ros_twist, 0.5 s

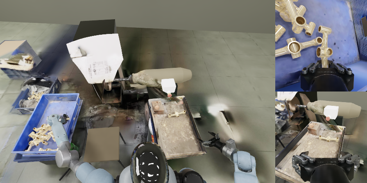R 294 -450 721, 75 31 -58, 37 -93 -1, 104. L 638 696 511, 50 10 -86, 85 -21 48, 21. Camera -71 34 1744, 63 -3 -78, -8 -100 -2

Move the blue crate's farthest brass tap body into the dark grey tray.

right_twist: {linear: {x: 0.000, y: 0.000, z: 0.000}, angular: {x: 0.00, y: 0.00, z: 0.00}}
right_gripper: {position: 0.104}
left_twist: {linear: {x: -0.012, y: 0.022, z: 0.224}, angular: {x: 0.01, y: 0.02, z: 0.00}}
left_gripper: {position: 0.000}
